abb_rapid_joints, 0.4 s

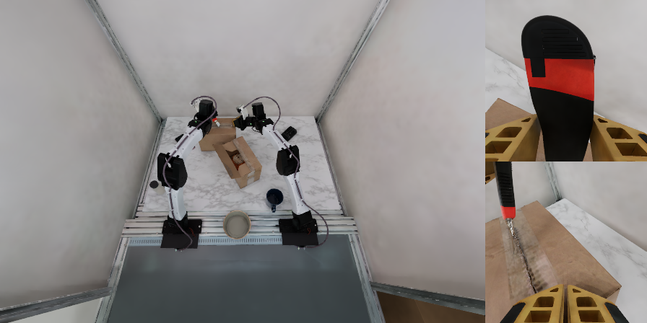R joints 22 145 134 -20 -43 -7, 574 39 178, 35 86 -38, 85 -46 -25, 1. L joints -17 117 105 -16 -22 -39, 585 184 261, 90 11 -43, 31 -84 44, 37. Camera -157 1 984, 49 -1 -87, -1 -100 1
T_ROB_R: MoveAbsJ [22.1,145.5,134.4,-20.5,-42.5,-7.1], vmax, fine, tool0;
T_ROB_R: g_MoveTo 1.2;
T_ROB_L: MoveAbsJ [-16.9,116.6,104.9,-15.6,-22.4,-39.3], vmax, fine, tool0;
T_ROB_L: g_MoveTo 36.9;

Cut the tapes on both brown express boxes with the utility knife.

T_ROB_R: MoveAbsJ [22.3,146.0,133.9,-22.8,-41.9,-6.9], vmax, fine, tool0;
T_ROB_R: g_MoveTo 0.1;
T_ROB_L: MoveAbsJ [-17.0,117.4,105.6,-16.8,-22.4,-39.2], vmax, fine, tool0;
T_ROB_L: g_MoveTo 0.0;
